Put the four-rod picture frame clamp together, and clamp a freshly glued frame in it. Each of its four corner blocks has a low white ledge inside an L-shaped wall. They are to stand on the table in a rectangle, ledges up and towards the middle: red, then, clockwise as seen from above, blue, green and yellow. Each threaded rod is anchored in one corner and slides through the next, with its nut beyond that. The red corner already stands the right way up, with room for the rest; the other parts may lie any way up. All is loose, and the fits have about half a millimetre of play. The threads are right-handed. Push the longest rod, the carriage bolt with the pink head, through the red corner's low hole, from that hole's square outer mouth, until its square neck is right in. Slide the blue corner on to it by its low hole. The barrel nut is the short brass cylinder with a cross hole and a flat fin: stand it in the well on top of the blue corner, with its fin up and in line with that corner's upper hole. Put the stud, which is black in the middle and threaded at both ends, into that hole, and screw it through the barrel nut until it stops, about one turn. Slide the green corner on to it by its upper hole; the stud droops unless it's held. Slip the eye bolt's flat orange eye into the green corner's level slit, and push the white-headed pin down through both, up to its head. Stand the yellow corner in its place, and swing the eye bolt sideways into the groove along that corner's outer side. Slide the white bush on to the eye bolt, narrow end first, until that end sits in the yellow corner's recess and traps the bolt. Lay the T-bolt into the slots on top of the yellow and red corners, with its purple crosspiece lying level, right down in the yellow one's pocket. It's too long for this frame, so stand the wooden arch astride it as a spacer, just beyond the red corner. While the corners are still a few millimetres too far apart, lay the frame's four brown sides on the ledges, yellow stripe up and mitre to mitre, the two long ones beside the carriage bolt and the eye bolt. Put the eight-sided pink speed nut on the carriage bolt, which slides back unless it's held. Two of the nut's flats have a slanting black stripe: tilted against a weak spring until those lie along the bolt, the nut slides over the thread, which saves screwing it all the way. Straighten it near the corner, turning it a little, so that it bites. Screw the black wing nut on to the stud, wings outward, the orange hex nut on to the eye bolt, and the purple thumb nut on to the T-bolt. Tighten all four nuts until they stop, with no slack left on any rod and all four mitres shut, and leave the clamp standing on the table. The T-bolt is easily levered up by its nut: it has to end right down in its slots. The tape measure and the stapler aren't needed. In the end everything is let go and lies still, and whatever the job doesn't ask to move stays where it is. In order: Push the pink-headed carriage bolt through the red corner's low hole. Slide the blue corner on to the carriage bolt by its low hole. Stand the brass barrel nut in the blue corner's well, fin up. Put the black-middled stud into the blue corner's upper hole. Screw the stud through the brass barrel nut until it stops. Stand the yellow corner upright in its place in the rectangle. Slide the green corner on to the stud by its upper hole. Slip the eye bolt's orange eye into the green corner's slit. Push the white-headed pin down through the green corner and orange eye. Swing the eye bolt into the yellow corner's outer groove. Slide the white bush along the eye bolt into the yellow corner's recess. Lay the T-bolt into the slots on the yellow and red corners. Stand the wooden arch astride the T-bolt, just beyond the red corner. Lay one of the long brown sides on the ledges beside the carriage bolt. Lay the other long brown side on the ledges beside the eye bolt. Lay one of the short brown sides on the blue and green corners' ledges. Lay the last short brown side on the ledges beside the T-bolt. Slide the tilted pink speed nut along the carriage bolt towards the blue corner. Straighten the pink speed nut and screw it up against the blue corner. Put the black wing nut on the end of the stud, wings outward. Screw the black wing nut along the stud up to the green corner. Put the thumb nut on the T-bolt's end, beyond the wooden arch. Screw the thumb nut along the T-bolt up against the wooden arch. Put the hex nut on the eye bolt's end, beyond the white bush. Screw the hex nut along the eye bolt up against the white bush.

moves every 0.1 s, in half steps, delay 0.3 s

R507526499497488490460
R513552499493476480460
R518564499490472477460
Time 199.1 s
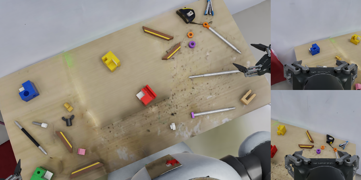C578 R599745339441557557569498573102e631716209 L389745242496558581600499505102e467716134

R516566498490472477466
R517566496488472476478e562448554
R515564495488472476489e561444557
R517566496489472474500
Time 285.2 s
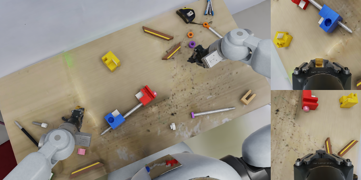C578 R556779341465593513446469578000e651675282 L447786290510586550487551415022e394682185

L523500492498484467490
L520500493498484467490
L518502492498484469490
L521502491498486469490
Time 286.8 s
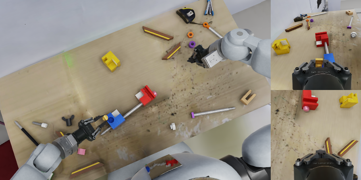C578 R556779341465593513446469578000e651675282 L472787283562557554559511420022e396686177

L510500497497498492490
L510500496497498490490
L510500497497498492490
L510500496497498492490
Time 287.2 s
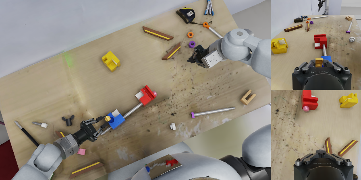C578 R556779341465593513446469578000e651675282 L474787282565553554561505421022e397688177

L508500497
L503502497
hold
hold
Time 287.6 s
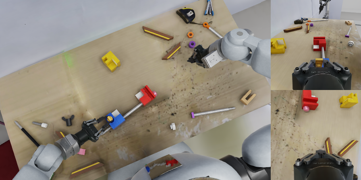C578 R556779341465593513446469578000e651675282 L476787282567551554563500422022e397689177

hold
L501504498498500499504
L503508499
L501510498
L501510498
L498510499
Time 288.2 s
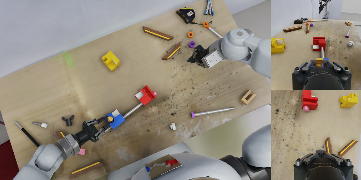C578 R556779341465593513446469578000e651675282 L476787282568550554563499422022e398689177

L498508499
L498508499
L501508498
L500508500
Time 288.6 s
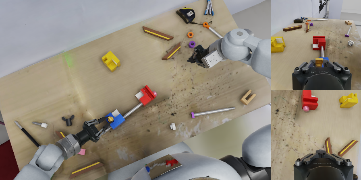C578 R556779341465593513446469578000e651675282 L476789282568550554563498422022e398690178

L500508500
L500506500
hold
hold
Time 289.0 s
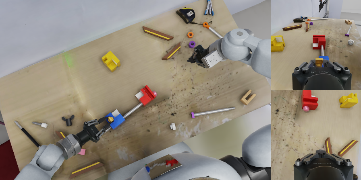C578 R556779341465593513446469578000e651675282 L476790282568550553563498422022e398691178

hold
L500506500
L500510500
L498510499
L498510499
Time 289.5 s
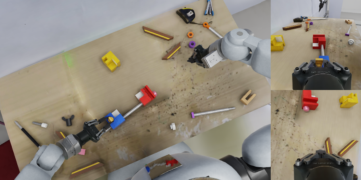C578 R556779341465593513446469578000e651675282 L476791282568550553563499422022e398692178

L500510500
L501512498
L499508497
hold
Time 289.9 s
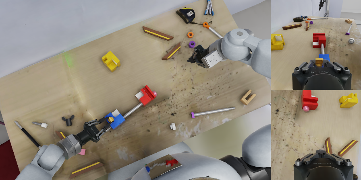C578 R556779341465593513446469578000e651675282 L476792282568550554563499422022e399693179

hold
hold
hold
L500502500500500500514
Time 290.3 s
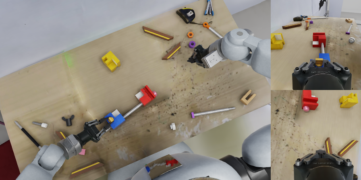C578 R556779341465593513446469578000e651675282 L476794282568550554563499422022e399693179

L500502500500500500514
L500500500500500500511
hold
hold
hold
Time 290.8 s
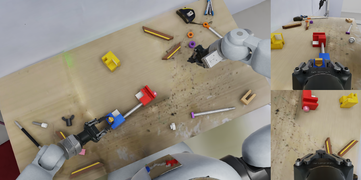C578 R556779341465593513446469578000e651675282 L476794282568550554563499422034e399693179

hold
L484486487
L469474474
L451472471501504507500
L447470472502506512500
L450472480503504510500
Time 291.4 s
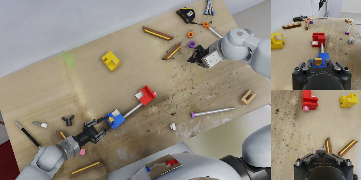C578 R556779341465593513446469578000e651675282 L474792280568550554563499422036e398691178

L451486488505510519500
L440498493506516528500
L434500499507518531500
L434504497504520532500
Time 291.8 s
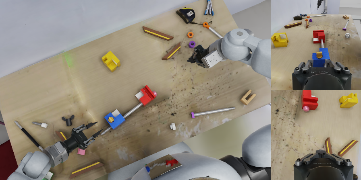C578 R556779341465593513446469578000e651675282 L464788274566555551559505419036e396681173

L436502498504520532500
L435502499505520530500
L437504496503522529500e501494492
L432504496503522529500e501496492
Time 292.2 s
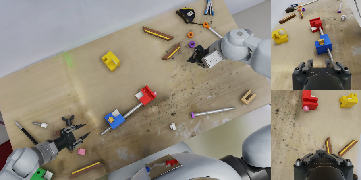C578 R556779341465593513446469578000e651675282 L452789272560567545546518413036e394676172

L432504496501522529500
L433504494501524529500
L434502499502524527500
L432504496500524526500
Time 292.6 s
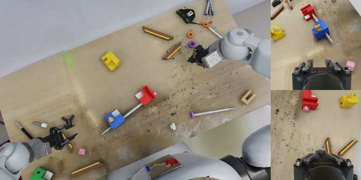C578 R556779341465593513446469578000e651675282 L438790270549579536522529407036e394674171

L432504496500524526500
L434504497498526525500
L436504498496526524500
L435504499496526524500
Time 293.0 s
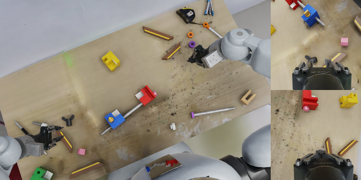C578 R556779341465593513446469578000e651675282 L424792268538588528498531405036e394673172

L437504496495528524500
L437504496495528522500
L436504498495528522500
L436506493494528521500e502522512
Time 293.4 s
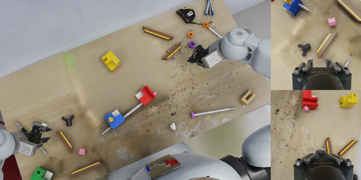C578 R556779341465593513446469578000e651675282 L411793266525595518472525407036e394674174

L466504499495516511500e504518506
L468502498496512509500
L460502497495518513500
L462504497493516512500
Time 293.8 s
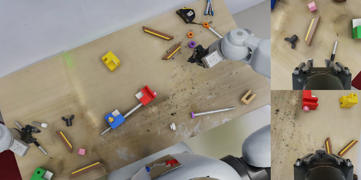C578 R556779341465593513446469578000e651675282 L398794265513599510451515414036e394677177

L481504499496508505500
L483502499498508504500
L477502497498510506500
L481500499498508506500
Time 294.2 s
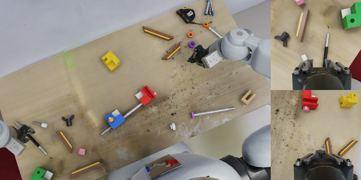C578 R556779341465593513446469578000e651675282 L392795264507600504441507420036e394679179

L487500499498506506500
L489502500498504504500
L491502501499504502500
L489500500498504504500e495490511
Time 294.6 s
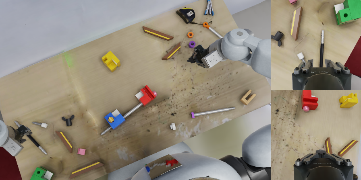C578 R556779341465593513446469578000e651675282 L388795263503600502436503423036e394679180

L491500501498504504500e495488513
L487500499498504504500
L492500499
hold
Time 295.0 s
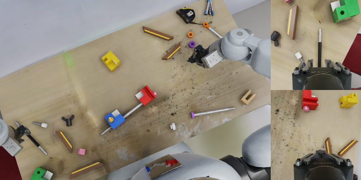C578 R556779341465593513446469578000e651675282 L386796263501600501433501425036e393679181

hold
hold
L500520500
L498538499
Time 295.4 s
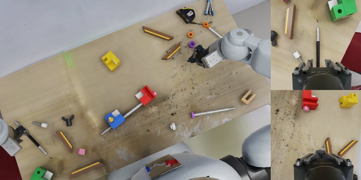C578 R556779341465593513446469578000e651675282 L385796263499600500432500426036e393678182

L500538494
L497530497
L498526499
L501524498499500497500
L500520500
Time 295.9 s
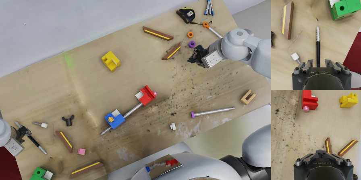C578 R556779341465593513446469578000e651675282 L385802263499600500432500427036e393681183

L498516499e497496514
L501510498e495490513
L498506499
L498508499
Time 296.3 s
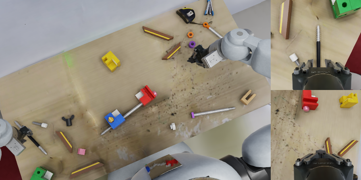C578 R556779341465593513446469578000e651675282 L385806263500600500432500427036e394683184

L499510502
L501512503
L502510501
L501506498500500500464
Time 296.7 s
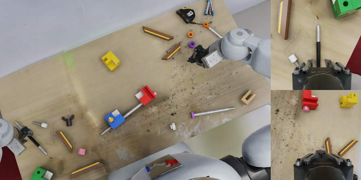C578 R556779341465593513446469578000e651675282 L385808263500600500432500427036e393682186

L500502500500500500464e497492507
L500500500500500500477e497490507
L498500499500498500488
L496500498500498500488
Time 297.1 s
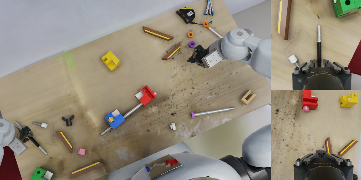C578 R556779341465593513446469578000e651675282 L385810263500600500432500427018e393683187

L498500499500500500488
hold
hold
hold
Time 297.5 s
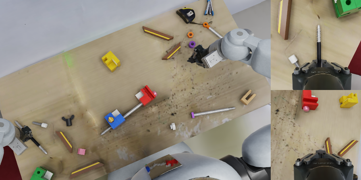C578 R556779341465593513446469578000e651675282 L386810263500600500432500427012e393681188

hold
L501472503
L506444507
L528442527
L551456540502504501490
L548472535
L549488538503504499490
L552498541
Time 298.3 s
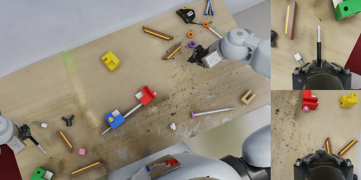C578 R556779341465593513446469578000e651675282 L387802264500600499433499426012e392679186

L562500545501504498490
L558498543501506498490
L560500544
L560502544500504500490
